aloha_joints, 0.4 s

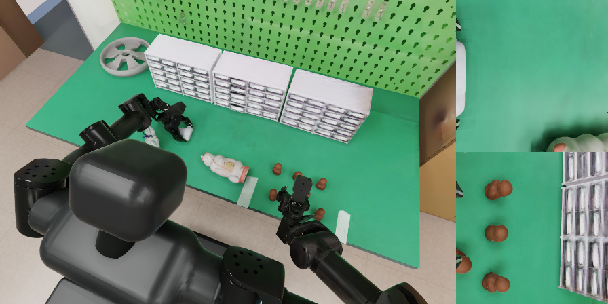R joints -45 -88 91 -135 -85 -3 -45, 393 -299 149, 77 3 -64, 3 -100 0, 55. L joints -48 23 -45 -22 -1 -15 -69, 549 226 10, 9 -64 -77, -99 -14 1, 80. Camera -16 -218 1040, 46 20 -87, 39 -92 0
[-0.845, 0.402, -0.789, -0.389, -0.017, -0.259, -1.206, 0.75, -0.790, -1.531, 1.587, -2.348, -1.480, -0.059, -0.793, 0.51]

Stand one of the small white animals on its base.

[-0.787, 0.476, -0.774, -0.605, 0.001, -0.133, -1.216, 0.36, -0.790, -1.531, 1.587, -2.348, -1.480, -0.059, -0.793, 0.52]
